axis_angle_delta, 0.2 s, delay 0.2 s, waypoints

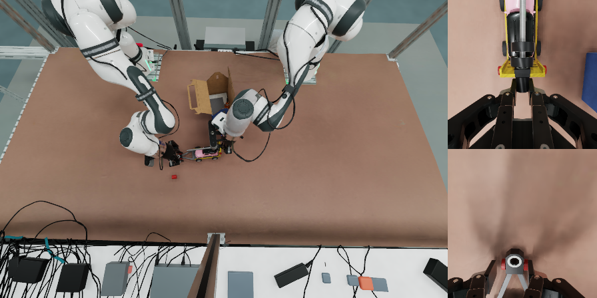R 582 -206 15, -5 34 -94, -99 -15 -1, 43. L 545 29 105, 1 -17 -98, -99 -13 2, 20. Camera 839 28 932, -32 0 -95, -2 100 1

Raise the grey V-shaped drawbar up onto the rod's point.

right position: -0.3 -0.2 0.3; rotation: 0.00 0.95 0.32 0.3
left position: 0.0 0.0 -0.1; rotation: 0.44 -0.34 0.83 0.1; gripper: 0.0
